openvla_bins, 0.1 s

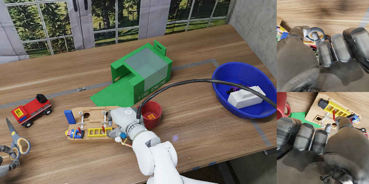R -99 125 835, -32 47 82, -6 85 -52, 16, tips -54 -148 231, -50 -172 232, -23 -142 136, -2 -144 133, 17 -151 126. L -410 225 815, 41 27 87, -69 -53 49, 4, tips -71 156 214, -73 169 216, -45 148 126, -24 150 123, -4 157 116. Camera 852, 0 -61 -79

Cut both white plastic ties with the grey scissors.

129 127 129 128 129 130 52 128 128 128 128 128 128 128 128 128 128 128 128 128 128 128 125 130 134 128 125 123 0 128 128 128 128 128 128 128 128 128 128 128 128 128 128 128
